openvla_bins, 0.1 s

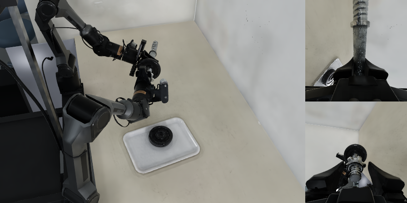R -24 -86 1147, 10 -54 84, 4 84 54, 69. L 5 -154 1249, 94 31 14, 33 -76 -56, 22. Camera 994, 0 -69 -73

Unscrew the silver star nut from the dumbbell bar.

128 128 128 128 128 128 176 128 128 128 128 128 128 0
